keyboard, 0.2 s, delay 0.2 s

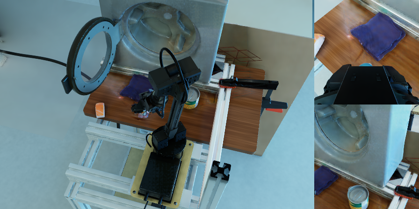R -48 902 632, -27 77 58, 91 1 42, 50. Camera 966, 0 82 57, 100 0 0

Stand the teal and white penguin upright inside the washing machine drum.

> f1
